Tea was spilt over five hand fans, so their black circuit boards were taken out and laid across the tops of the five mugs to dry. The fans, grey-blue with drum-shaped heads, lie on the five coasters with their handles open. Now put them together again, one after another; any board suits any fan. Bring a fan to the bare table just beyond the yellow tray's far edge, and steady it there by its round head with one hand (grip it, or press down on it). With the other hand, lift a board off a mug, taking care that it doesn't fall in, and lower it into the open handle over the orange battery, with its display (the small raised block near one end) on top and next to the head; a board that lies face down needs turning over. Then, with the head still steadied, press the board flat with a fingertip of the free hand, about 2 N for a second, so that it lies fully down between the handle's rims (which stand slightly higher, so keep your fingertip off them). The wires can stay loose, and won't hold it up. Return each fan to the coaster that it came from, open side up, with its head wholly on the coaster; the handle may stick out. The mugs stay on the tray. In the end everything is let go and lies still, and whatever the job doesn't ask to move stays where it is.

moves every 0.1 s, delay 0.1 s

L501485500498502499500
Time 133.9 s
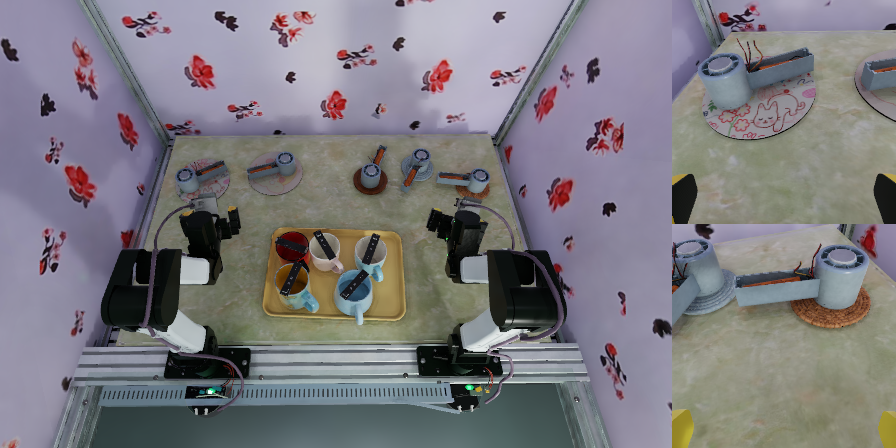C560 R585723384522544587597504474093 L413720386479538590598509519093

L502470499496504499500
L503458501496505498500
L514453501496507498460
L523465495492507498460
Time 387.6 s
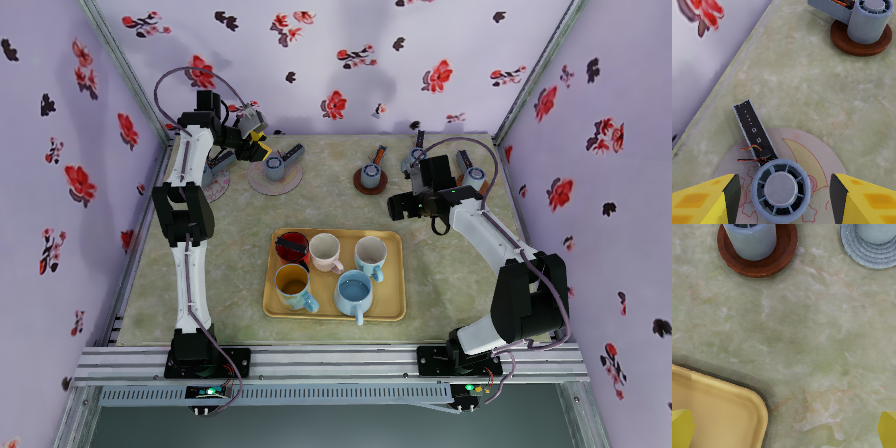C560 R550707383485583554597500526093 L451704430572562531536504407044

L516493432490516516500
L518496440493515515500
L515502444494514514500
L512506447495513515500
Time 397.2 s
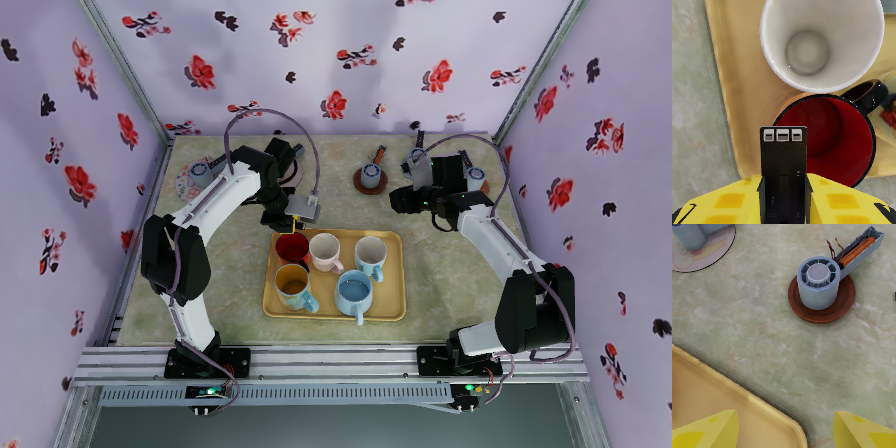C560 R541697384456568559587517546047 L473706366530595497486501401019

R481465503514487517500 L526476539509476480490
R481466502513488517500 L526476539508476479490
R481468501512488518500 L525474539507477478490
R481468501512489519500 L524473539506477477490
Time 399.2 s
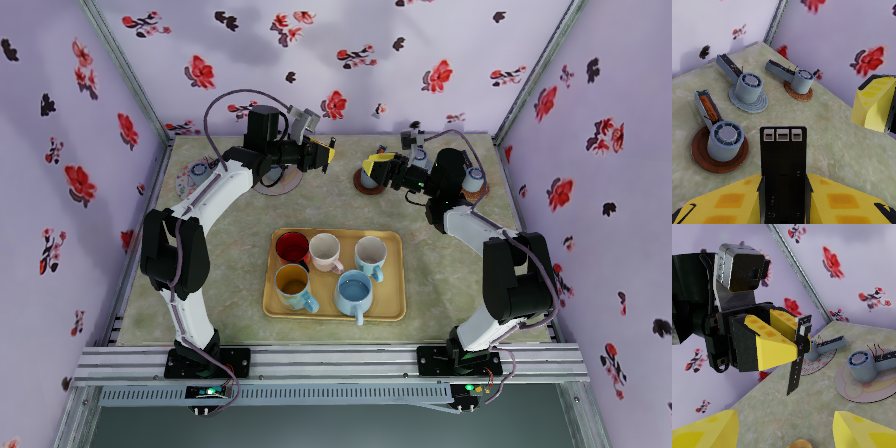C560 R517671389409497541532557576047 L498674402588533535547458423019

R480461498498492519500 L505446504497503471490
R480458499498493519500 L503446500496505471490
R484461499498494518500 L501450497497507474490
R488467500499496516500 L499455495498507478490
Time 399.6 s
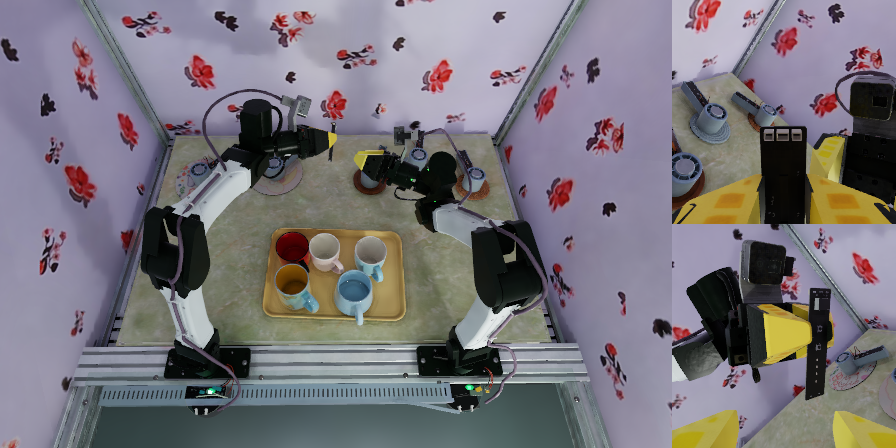C560 R510665389407484534516565574047 L499664403594514531533440427019

R493474502498498514500 L499461493499507481490
R495477503499499511500 L498467493501505485490
R496480503499499510500 L498472492501505487490
R496483503500499510500 L497476492501505489490
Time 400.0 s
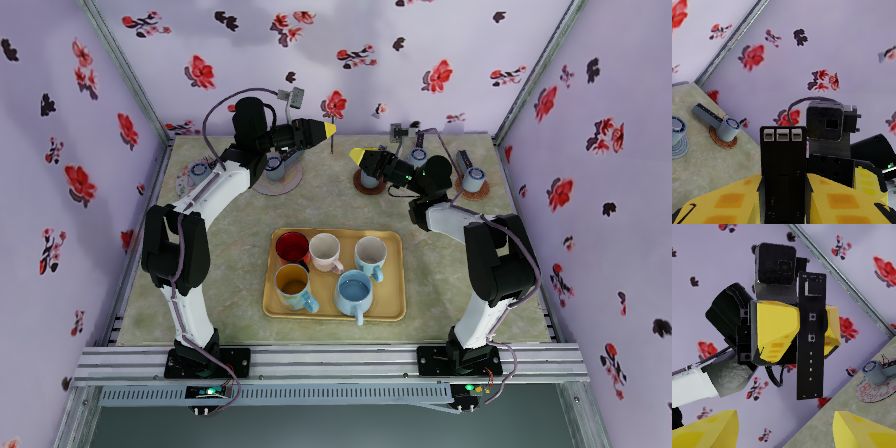C560 R508662388408477531507570571047 L499656401597501524518431430019

R496488504499499510500 L496478493501505490490
R496490503499499509500 L495480493502504490490
R496489503499500509500 L495481492502504491490
R497487502500500508500 L496482493502503492490
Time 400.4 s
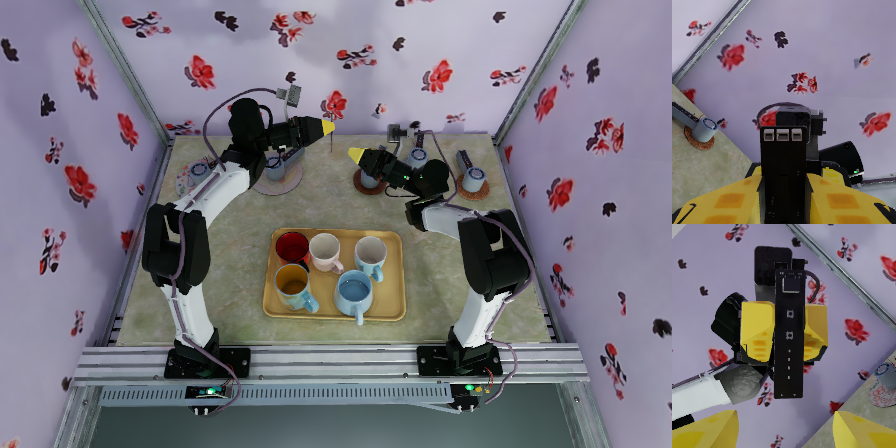C560 R507662389409472531501573569047 L499653399598495519509427433019

R498488502501501506500 L497483495504501494490
R499489502501501505500 L497485497505500495490
R499490503501501504500 L497488499505498496490
R499491503501501504500 L497489500505498496490
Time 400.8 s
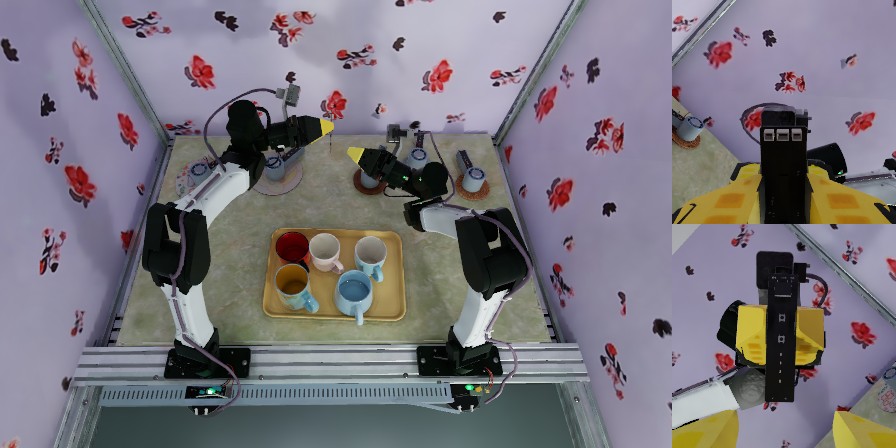C560 R507661388410470530499573568047 L498651398598492515504425434019

R499492503501501503500 L497490501505497496490
R499492503501501503500 L497490501505498497490
R499492502 L498491501504498498490
R499495501 L499493501503498498490
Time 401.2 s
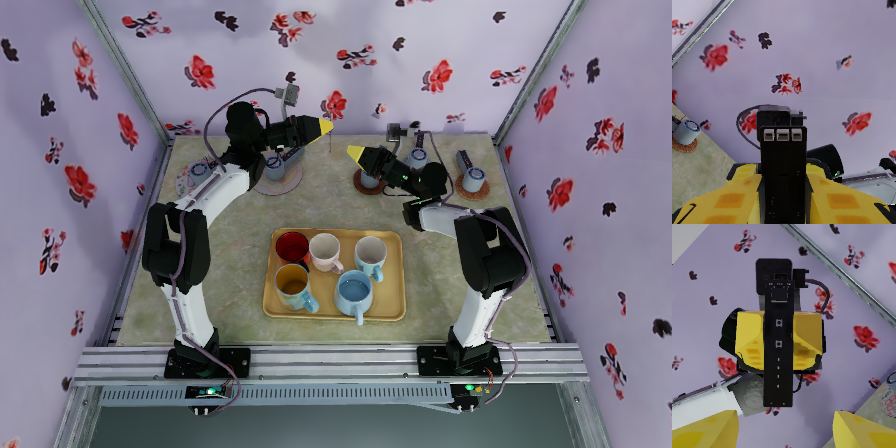C560 R506660389411468531497573568047 L498650398598490515503427432019

L499495501
L500497501
hold
hold
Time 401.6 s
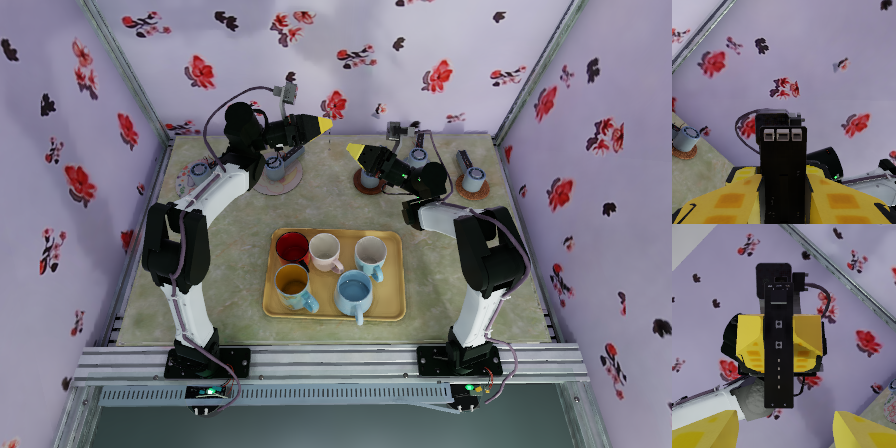C560 R506659389411466531497572569047 L498649398598488516502428430019

hold
hold
hold
hold
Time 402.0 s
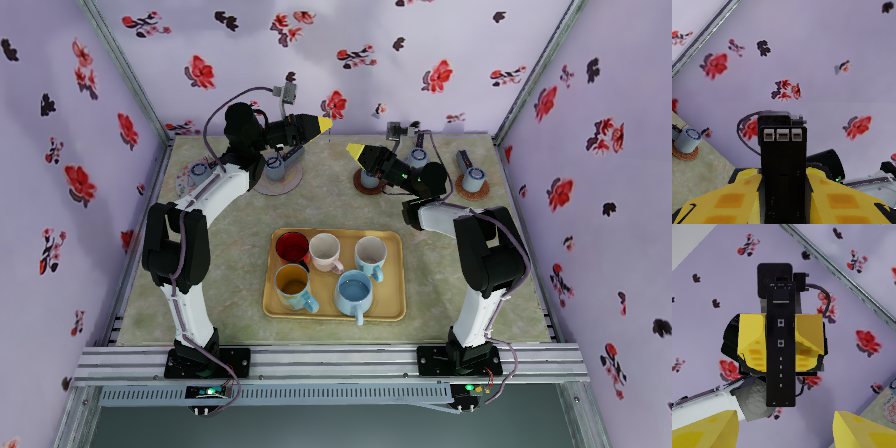C560 R506659389411466531497572569047 L498649398598488517503428431019

R491495503500500499500
R483490505500499498500
R479489507
R481496509499501497500
R486504511497502496500
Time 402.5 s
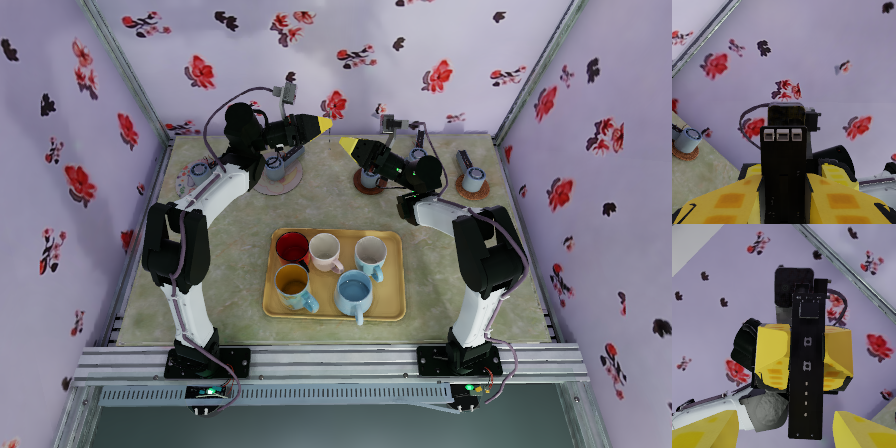C560 R501653389411464528494570571047 L498649398598488517503428431019

R489509511496502496500
R491507510496502497500
R491505508497502497500
R491504508498502497500
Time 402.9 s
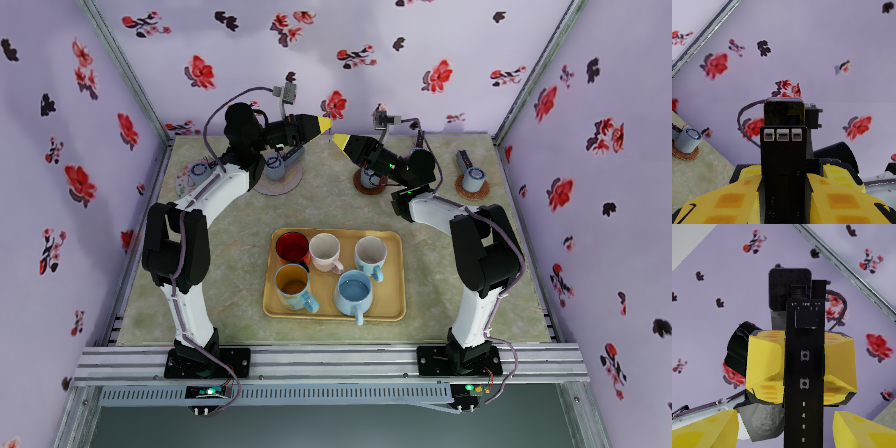C560 R498653391410466528495571570047 L498649398598488517503428431019

R491503507499502497500
R494505507499502497500
R496507506498501497500
R498508505498501498500
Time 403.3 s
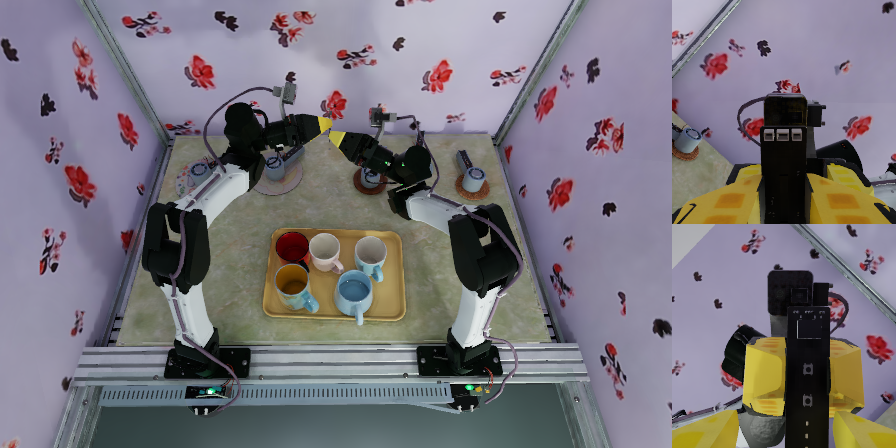C560 R496652392410466529496571570047 L498649398598488517503428431019

R499507504
R499506504
R499505503
R499505503
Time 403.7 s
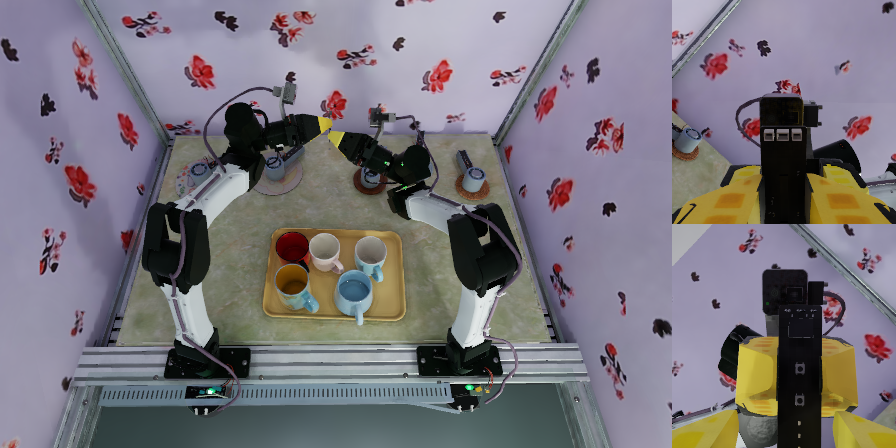C560 R495653392410467529496572570047 L498649398598488517503428431019

R500504502
R500502501
hold
hold
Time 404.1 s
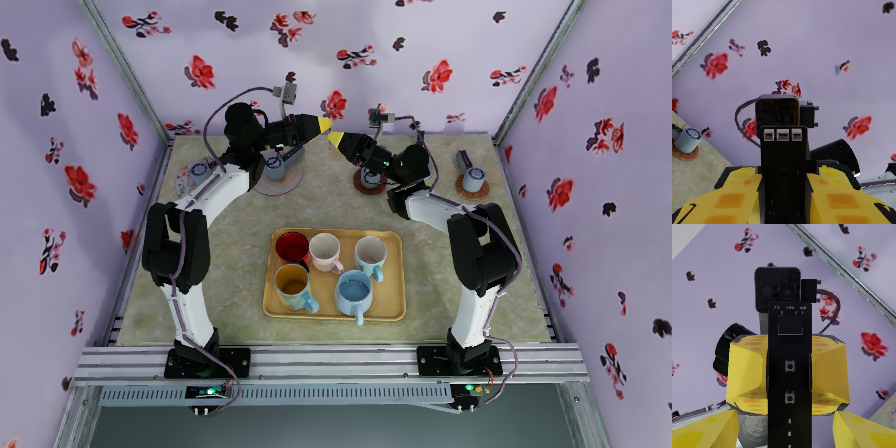C560 R495654393410468530497572569047 L498649398598488517503428431019

hold
R501500501
R502501502
R501501502
R501500501
R502498501
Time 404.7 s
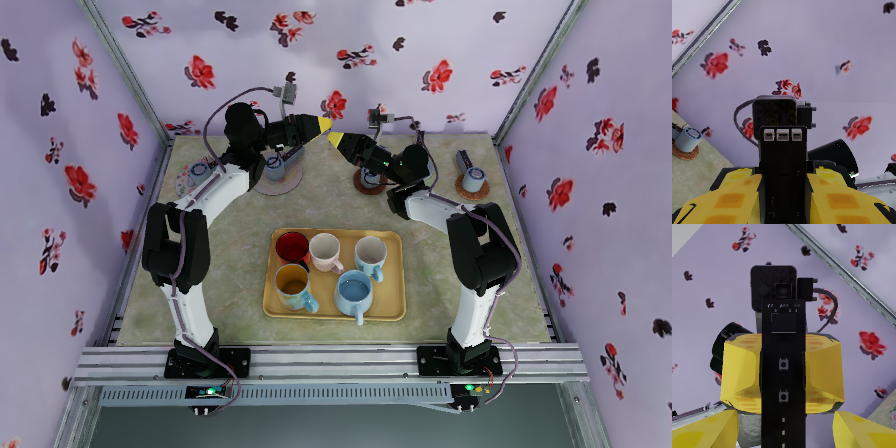C560 R495655393410469530498573569047 L498649398598488517503428431019

R502497500
R502497500501500500460
R502498500501500500460
R501498500501500500474
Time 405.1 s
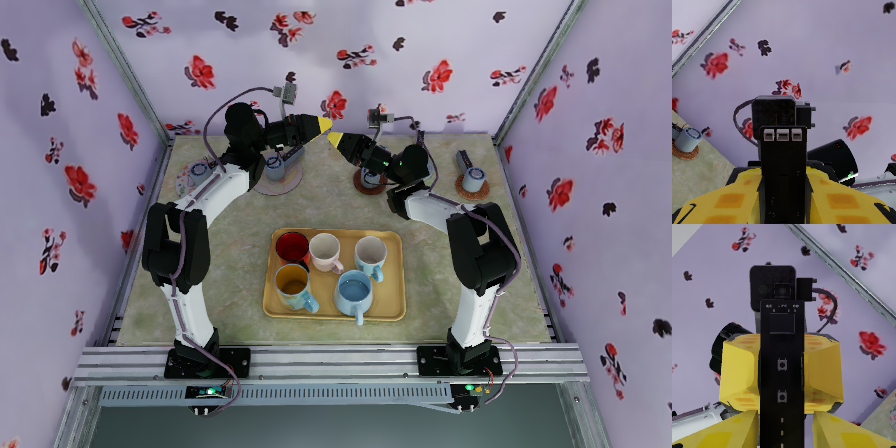C560 R495654393410469530498573569023 L498649398598488517503428431019

R501499499501500500482 L500498499
R500499499501500500482
R500499499501500500482
L500499499501501500518
L500498499501501500518
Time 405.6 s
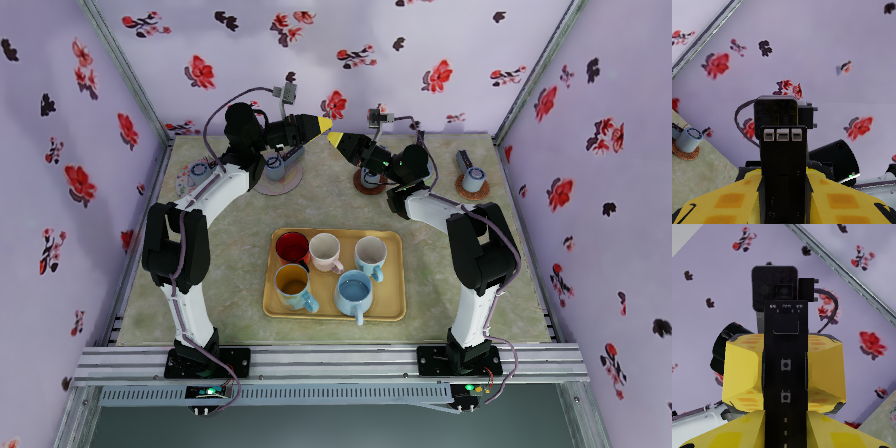C560 R495654393410468530498573569019 L498650398598488517503428431020

L500499499501500500516
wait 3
L492500498
L486501497
L482501496
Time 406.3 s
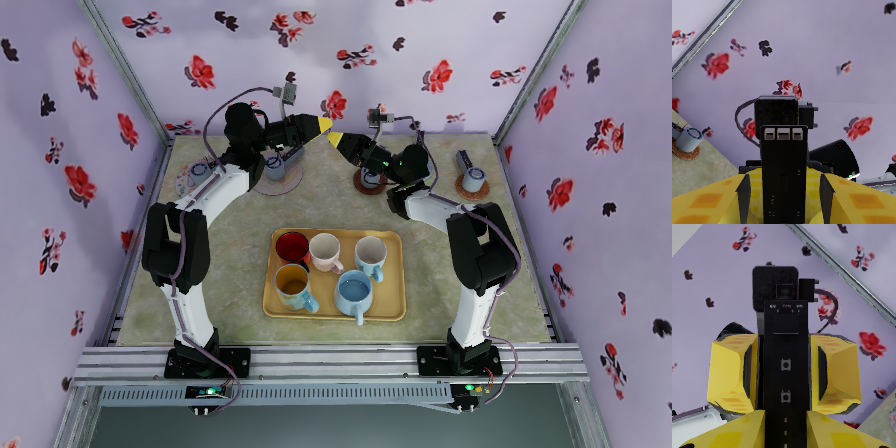C560 R495654393410468530498572569019 L497650398598488517503427431036

L480499497
L482497497
L485497496503501499500
L487497496503501499500
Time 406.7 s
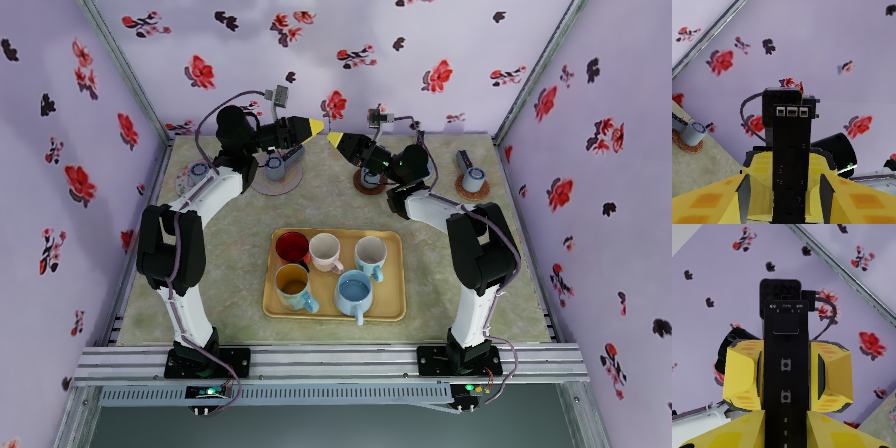C560 R495654393410468530498572569019 L493651398598489518504426433036

L487498496503500500500
L487498496503500500500
L489497496503500500500
L492497498503500499500
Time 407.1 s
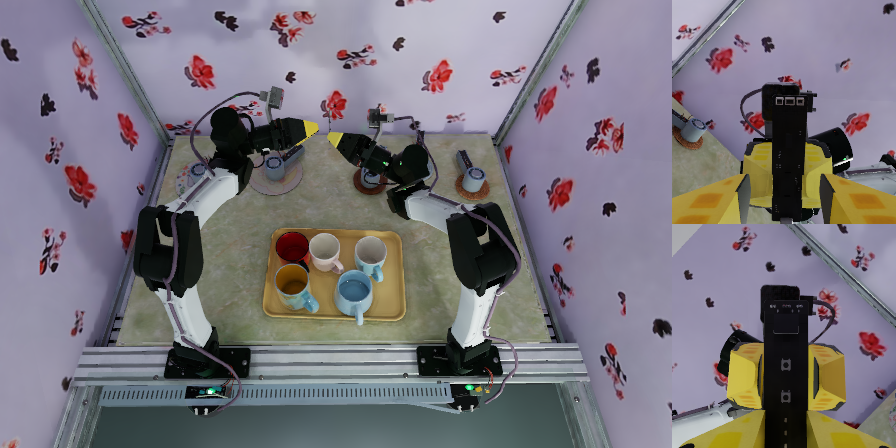C560 R495654393410468530498572569019 L490651397598489517503426433036

L494498499
L495498500
L495499500
L495500501
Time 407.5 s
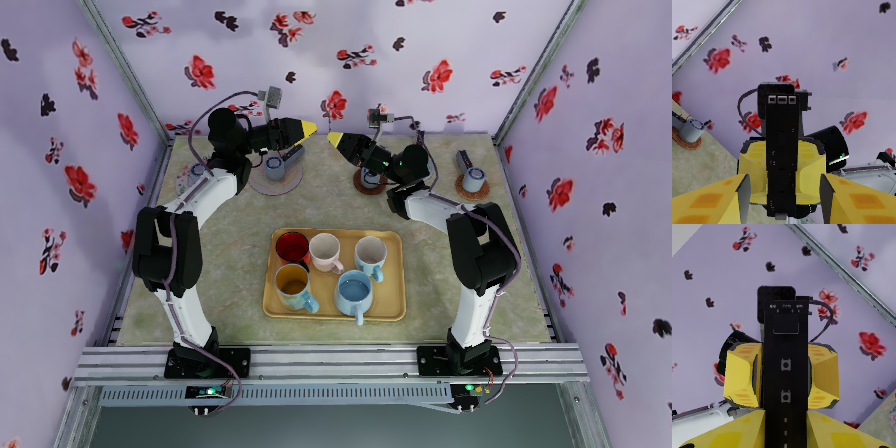C560 R495654393410468530498572569019 L489651396598488516502427432036

L496500501
L498499501
hold
hold
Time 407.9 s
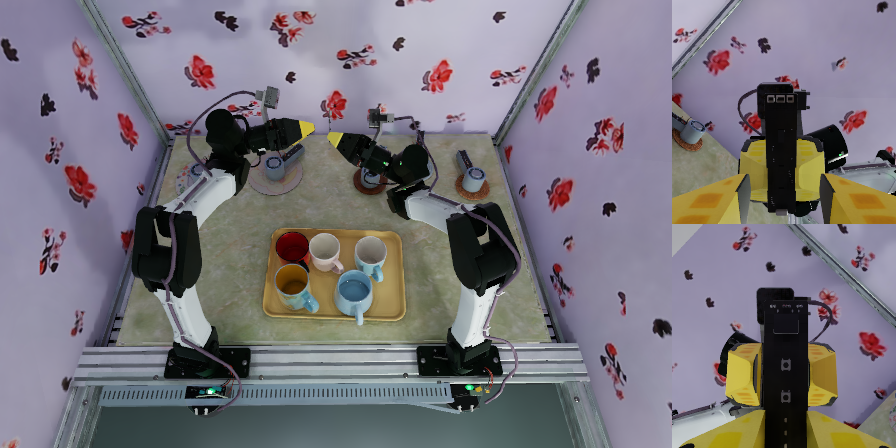C560 R495654393410468530498572569019 L488650396598488516502428431036

hold
hold
R502498506502503497490
R505496513504507493490
R508494520507511489490
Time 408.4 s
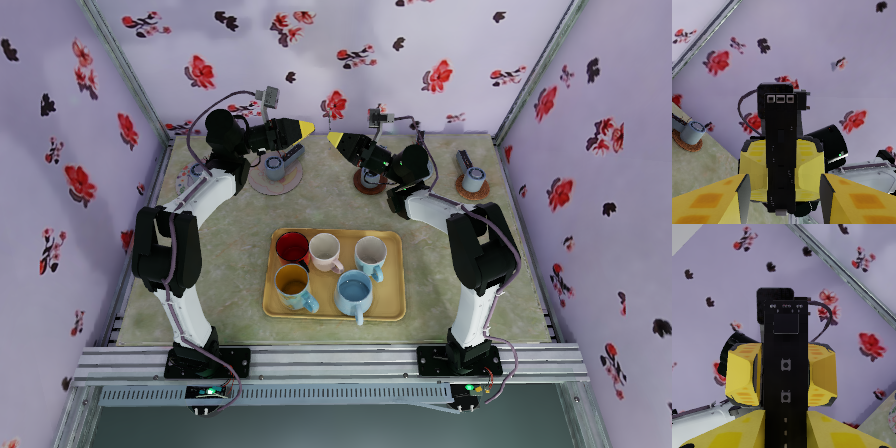C560 R495654393410468530499571571019 L488650396598488516502428430036

R512493526507515485490
R516494528508517483490
R518494527509518481490
R520496523509517480490
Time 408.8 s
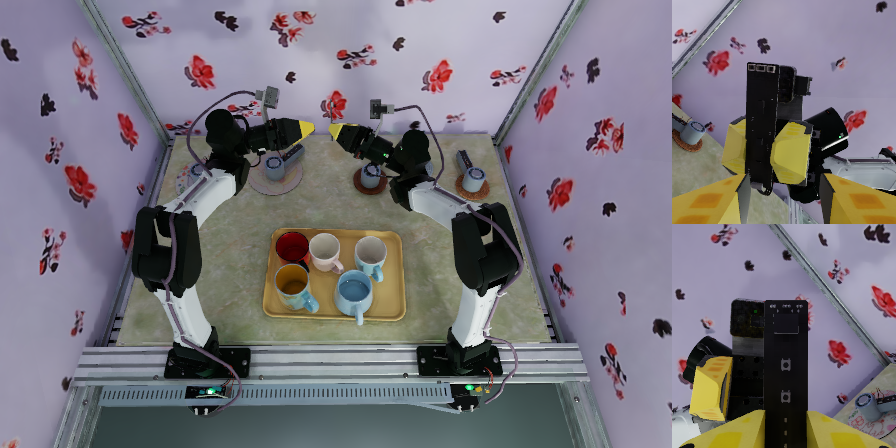C560 R497654400410477537515564576019 L488650396598488516502428430036

R521501521509516479490
R522505519509515478490 L508514505503496503540
R523506517508514478490 L515526510507492505540
R519503511506511483490 L515527510506492505537
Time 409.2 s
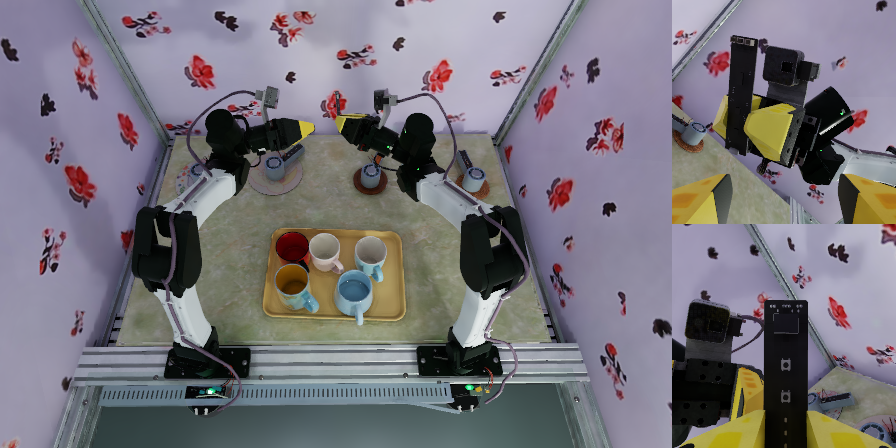C560 R501655407412489547536551578019 L488651397598488517504430429066

R519501507506509484490 L520534513506490507517
R519499504506508484490 L524539516507489509509
R519496504507507484490 L525544518507488510500
R521495503507507483490 L526551520507487512500
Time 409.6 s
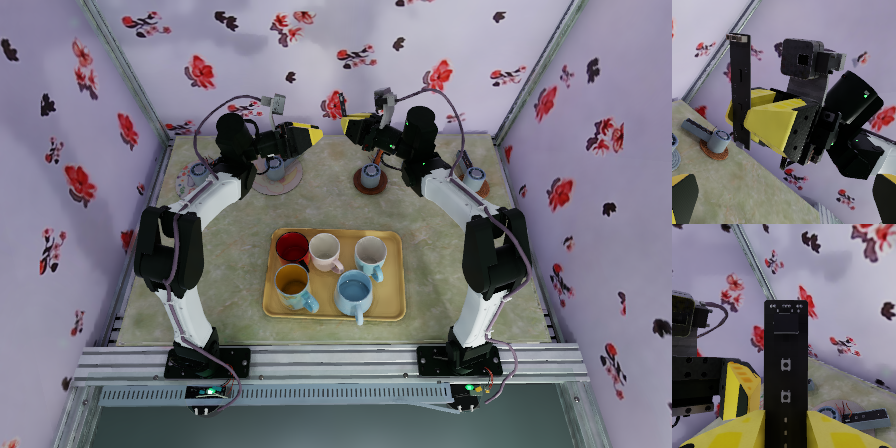C560 R505659410415501553549540578019 L492656399597490524513437423092

R522496502507507482490 L526558523506485514500
R521496500506506484490 L524559523504486513500
R522498499506505483490 L525560522504485515500
R523499498506505482490 L525560522504484516500
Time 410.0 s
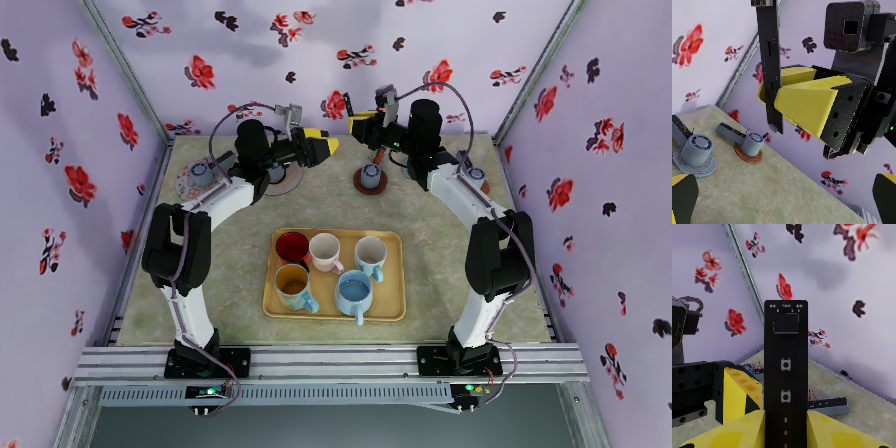C560 R509660412418510557557526577019 L499666403594497534527446420092

R522498497506504483490 L522554519504486515500
R523498495506503482490 L523556519503485516500
R524497493506502481490 L522558520503484517500
R522496492505502483490 L520554518503486516500
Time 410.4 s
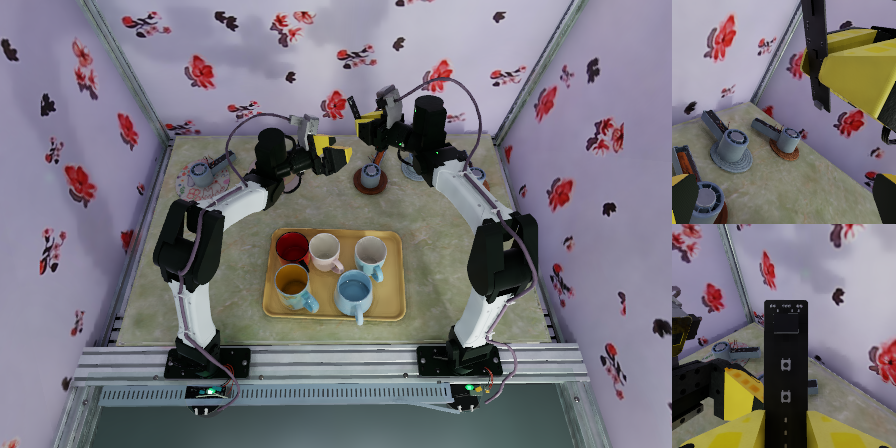C560 R514663413422520560562512577019 L505677407589505546543455422092

R523497490505501482490 L521554517502486517500
R524498488505500480490 L522552519503484517500
R522498488504500483490 L519543517503486515500
R523499486504499482490 L522541518503486516500
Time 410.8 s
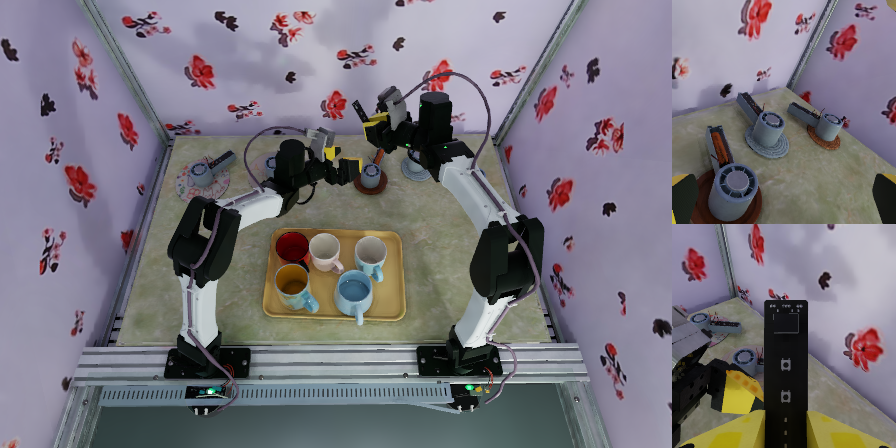C560 R519664413427530561563498577019 L510691411580516557559463428092

R524500483504499480490 L522539520504484517500
R522498484503499483490 L519531519504486515500
R523498482503498482490 L520537516502486516500
R525499480503496481490 L520542517501484517500
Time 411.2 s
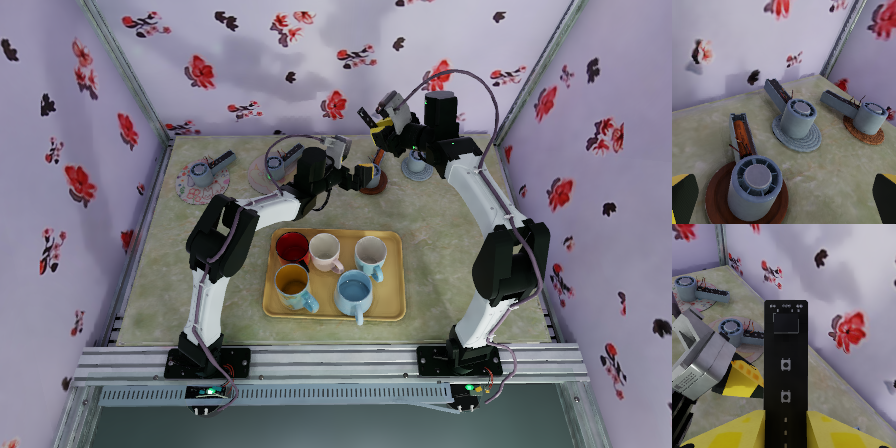C560 R524666411432540561560484578019 L516701415570524567571473435092

R522498481502497483490 L517536515501486515500
R523499478501496483490 L517538512500486516500
R521499477501495484490 L514537511499486516500
R521499477501495485490 L514532512499487515500
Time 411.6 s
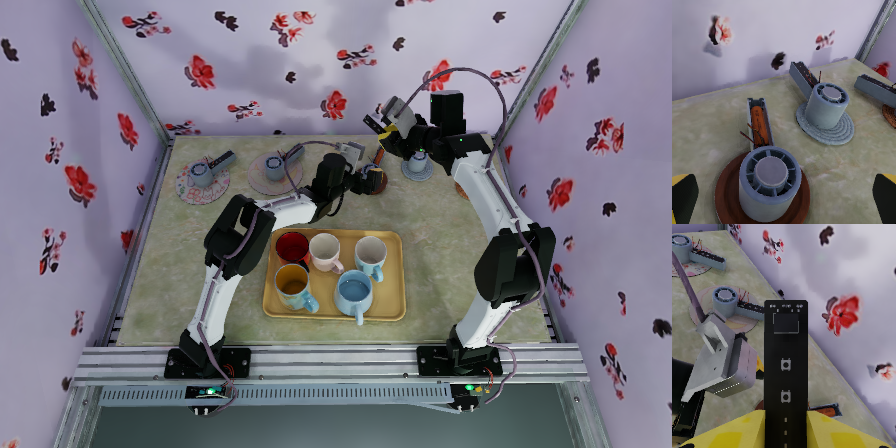C560 R529668408436549559553473580019 L521709419557532576582483445092

R517497480500496489490 L510528507499490512500
R515499480500496490490 L506525503498492511500
R513500481500497491490 L504522502498492510500
R514501481500497492490 L505519502499493509500
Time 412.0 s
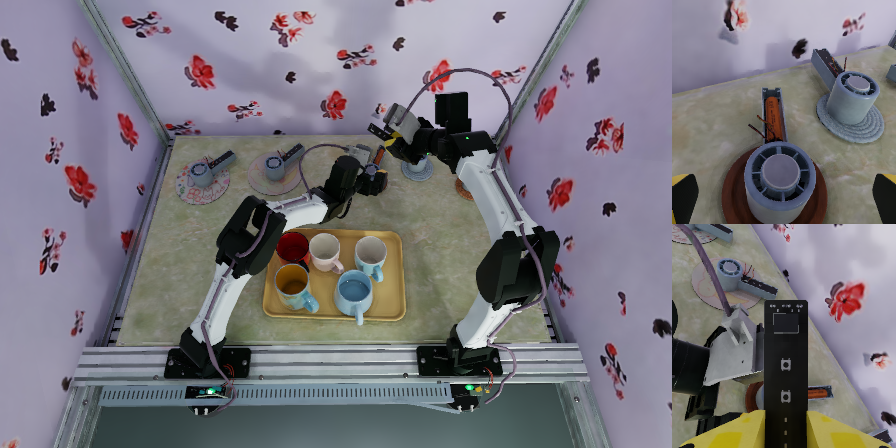C560 R532670405440556557546466582019 L523714421546537581588490454092

R513501482499498493490 L507519500499494509500
R513503482498498494490 L508520499498495509500
R512506482497498494490 L508520499498496508500
R512507482497498494490 L507519499498496508500
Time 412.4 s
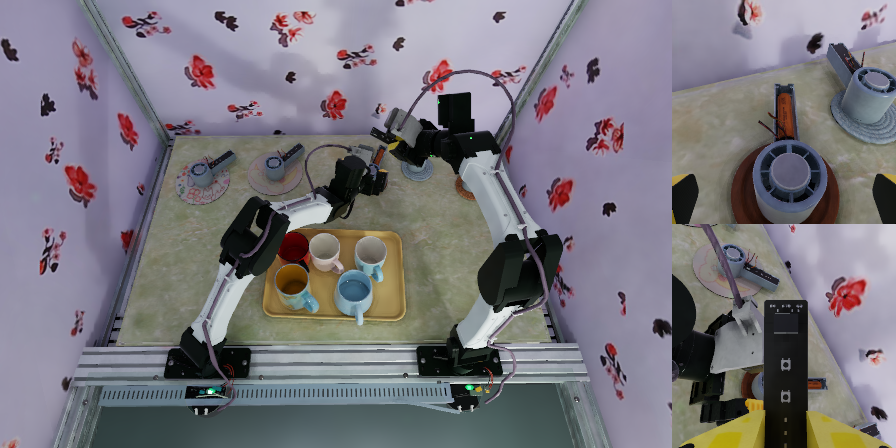C560 R534670403442558556541461583019 L522715422539539583591494459092

R511507482497498495490 L507519498498496508500
R510506483497499496490 L507518498499497507500
R508506484496500498490 L508516497499498505500
R507506485495500498490 L508515497499499505500
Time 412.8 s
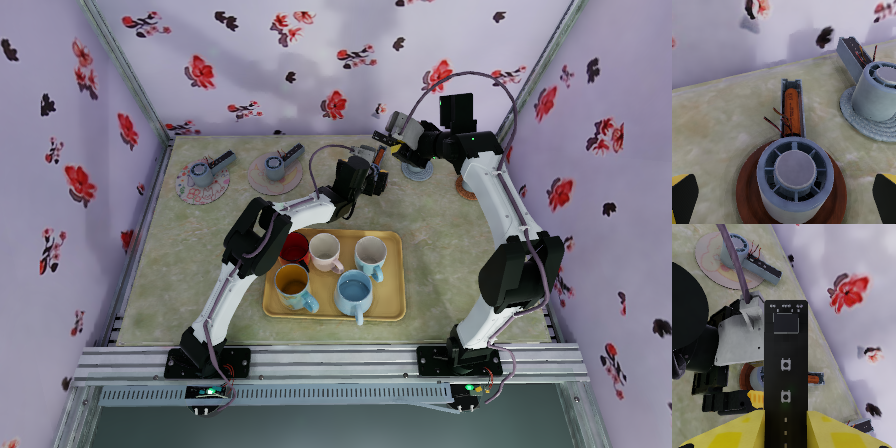C560 R536670402443560556537458583019 L522717422535541584593497463092

R507506486495501499490 L508515498499500504500
R507505487495501499490 L508514498499500504500
R506504487496501500490 L507513497499501504500
R505503489496501500490 L504509497
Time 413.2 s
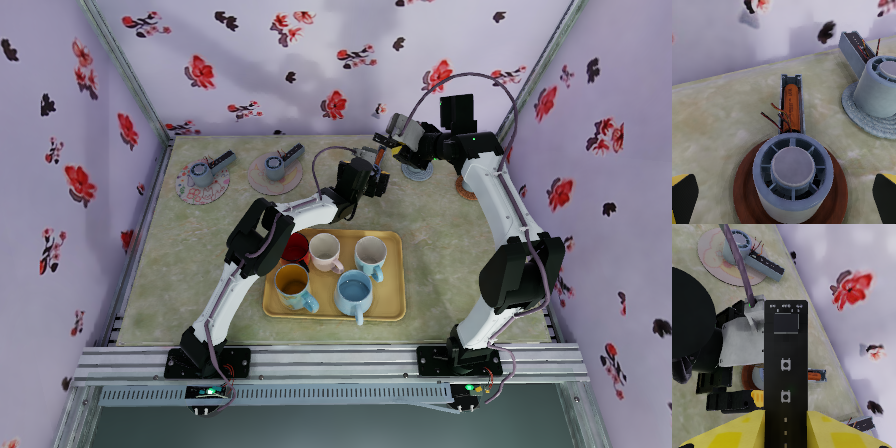C560 R536671401443561555537459583019 L523719422534543584593499464092

R503503492 L502502499
R501502496 L500497502
R500502499 L500496502
L500498501
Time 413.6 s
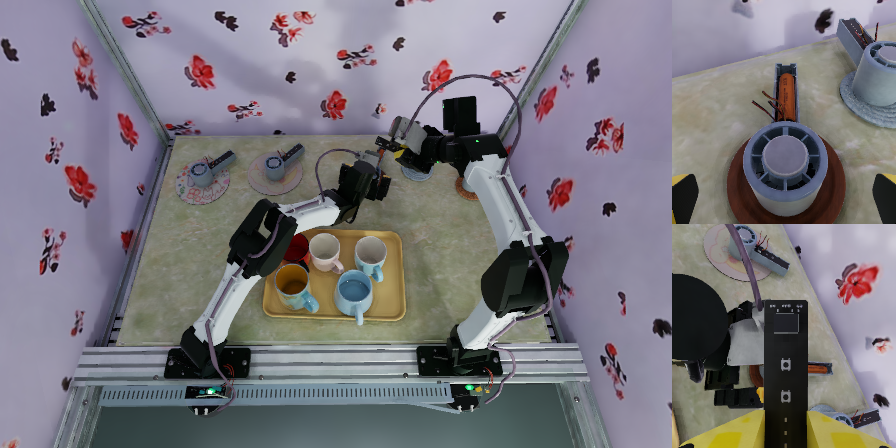C560 R537672398444563554537461584019 L524721421533544584593501463092

hold
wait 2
L501508507
L503513512
L503515513
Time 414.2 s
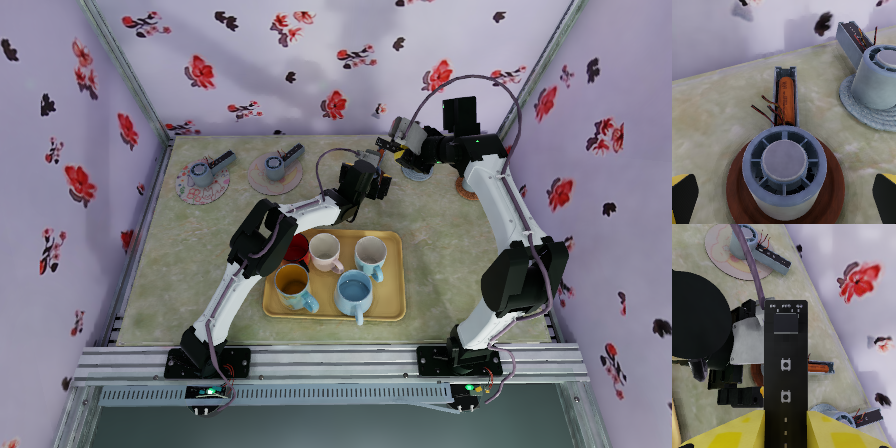C560 R538672398444563554537461584019 L525721422533543584593501463092

L503517510
L502513509
L501509510
L500508510
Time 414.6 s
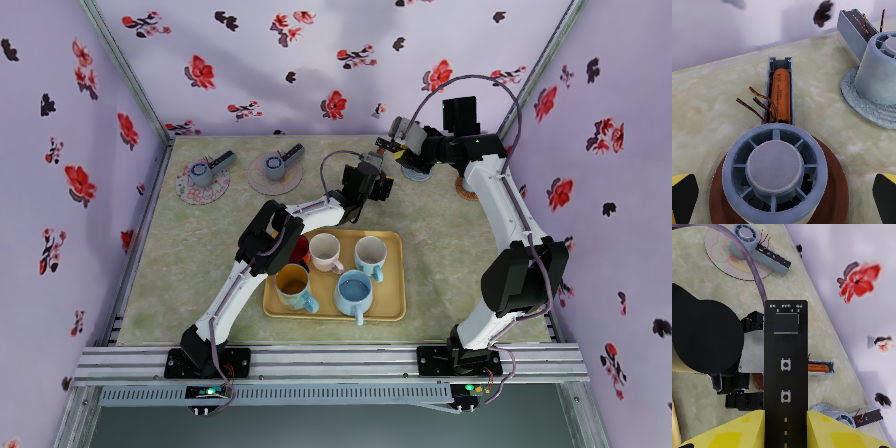C560 R538672398444563554537461584019 L527726424533544584593501463092

L499508509
L498508509
L497509509
L497508510
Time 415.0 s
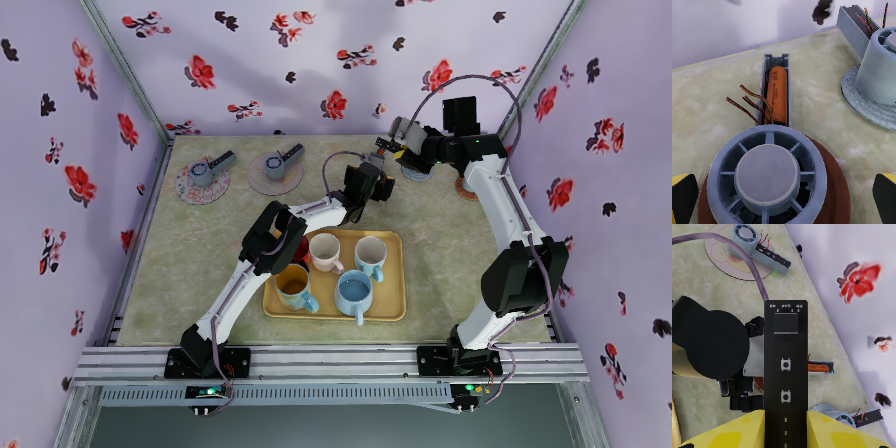C560 R538672398444563554537461584019 L528728426533543584593501463092

L497506509
L496504507
L495502505
L495502505
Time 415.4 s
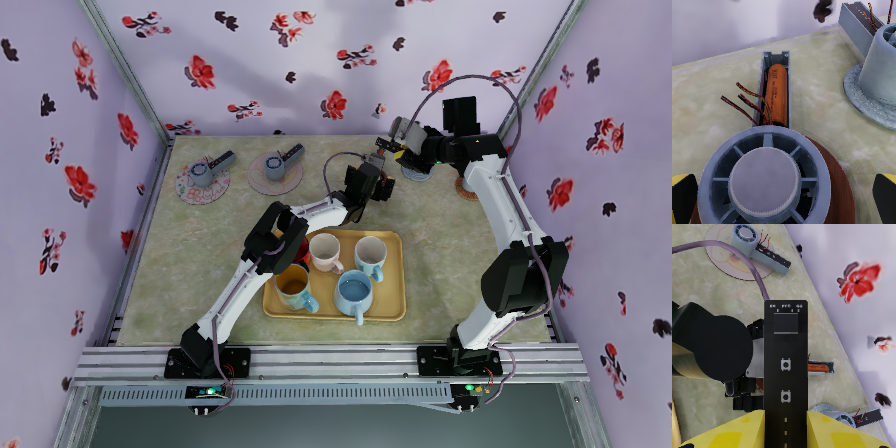C560 R538672398444563554537461584019 L529730427533543584593502463092

L495502505
L495502505
L495501504
L497502503
hold
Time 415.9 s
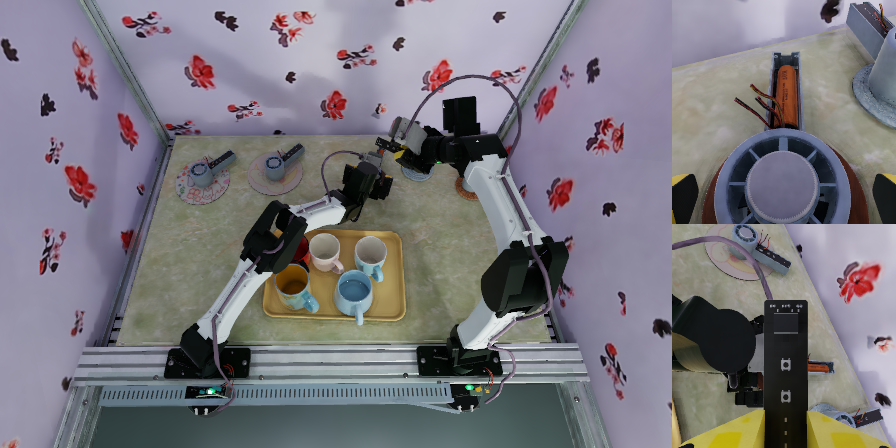C560 R538672398444563554537461584019 L527730429532543584593501464092

L503501499
L503500498
L502499499
L502499499
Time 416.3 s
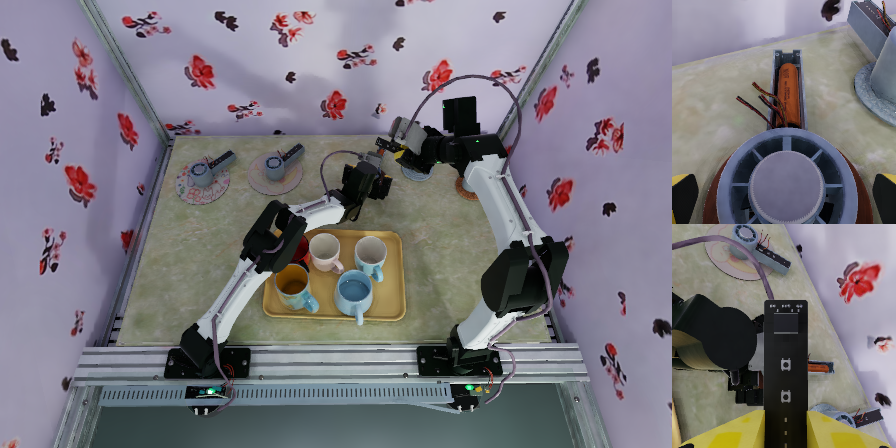C560 R537672398444563554537461584019 L527731429533543584593501463092

L502499499
L501499499
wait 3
L501499499500501499460
L501499499500501499460
L500500499500501499460
L500500499500500500460
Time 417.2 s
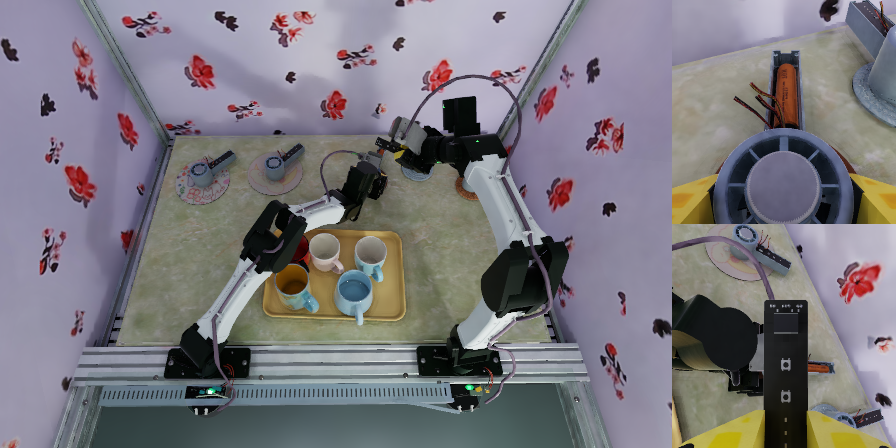C560 R537672398444563554537461584019 L527730429533543584593501463059

L501499499500500500460
L500499499500500500460
L499484500501501499490
L499470500
L500455499502503499490
L501452499502503498490
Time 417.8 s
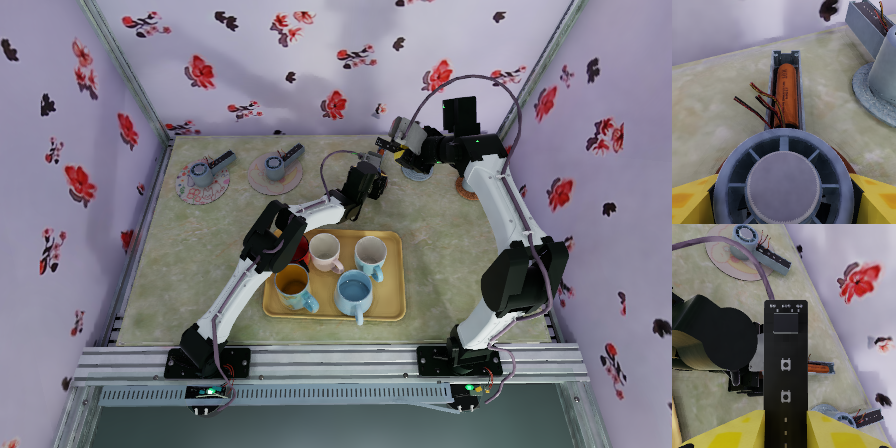C560 R537672398444563554537461584019 L527730429533544583593501462059

L500437500505507496490
L500423502510510493490
L498424504511508492490
L496421505513509491490
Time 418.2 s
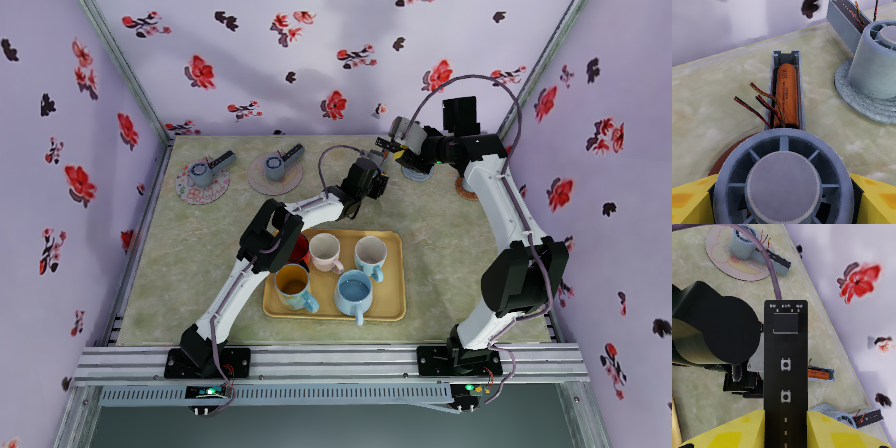C560 R537672398444563554537461584019 L528726427539546579589501455059

L494432500512514491490
L493443494511520493490
L491450490510525494490
L491450488510527494490
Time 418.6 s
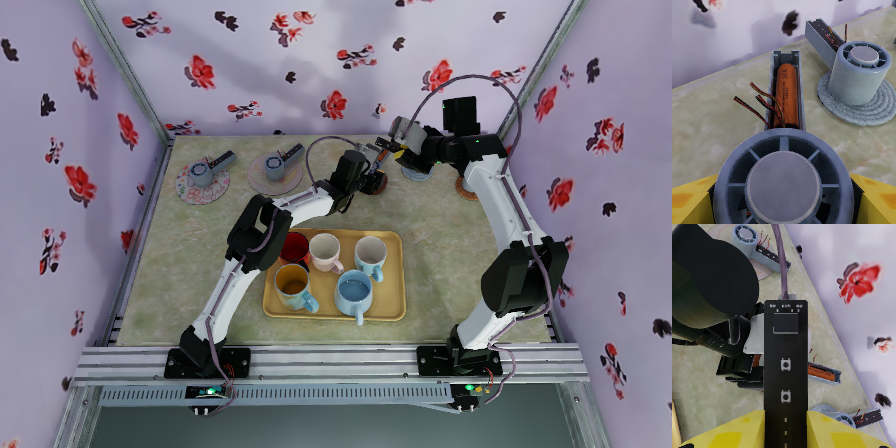C560 R537672398444563554537461584019 L526721425551545573582499443059

L493452485511529494490
L495453483512531494490
R501515500497499499490 L497454481513532494490
R502529501493498498490 L497457480512532494490
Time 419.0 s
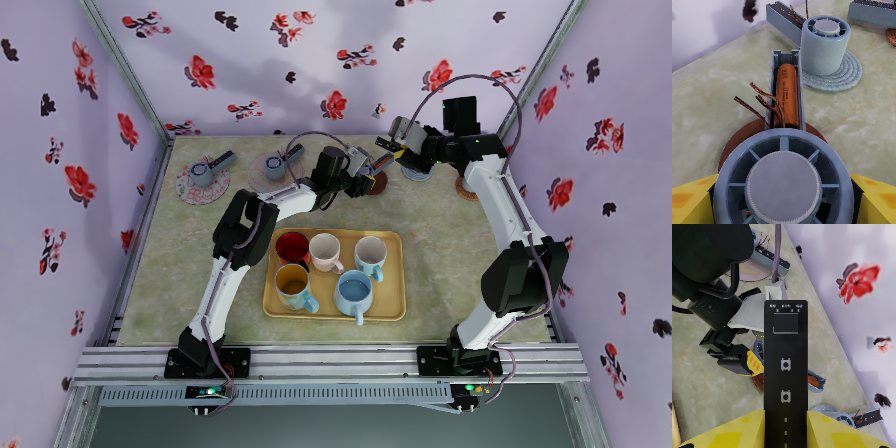C560 R537672398444563554537461584019 L521722420568547557565498424059

R502544501490497497490 L496457480512530494490
R503555500487496496490 L496458480511528495490
R503555497487495495490 L496461480509525496490
R503556495487494495490 L495467479508524497490
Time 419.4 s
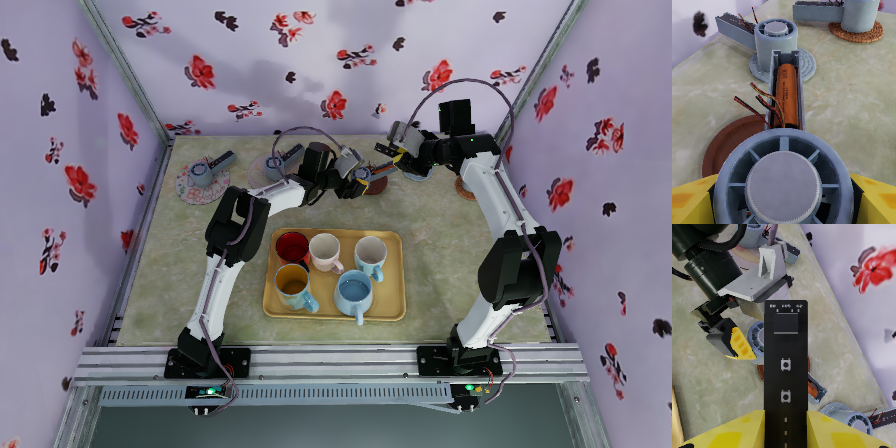C560 R538680401444567549536467587019 L519721416582543539543500410059

R503557492486493494490 L494471480508524497490
R503557490486493494490 L494471482508522497490
R503560488485493494490 L493475484508522497490
R504561486483493494490 L492480485507523497490
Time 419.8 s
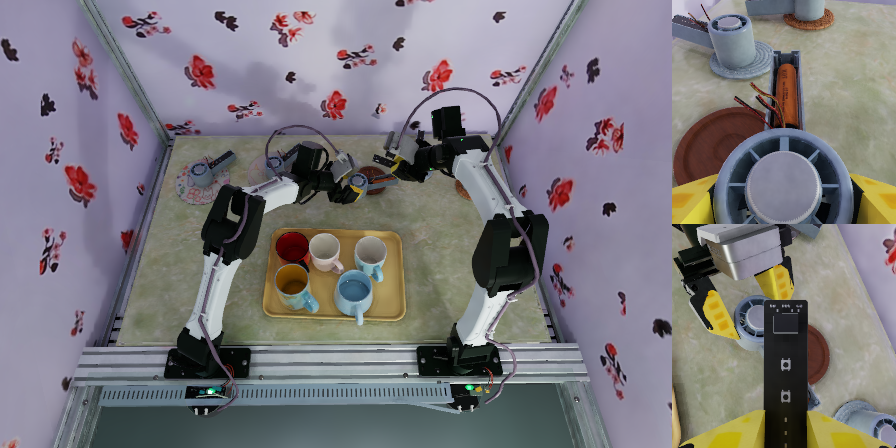C560 R538693403445573541531473591019 L517722411588543522524501403059

R505559485483493494490 L493485485506522498490
R505560484482493493490 L492497484503522499490
R504557484483492493490 L491510481499522500490
R503551485484492493490 L490519479496521501490
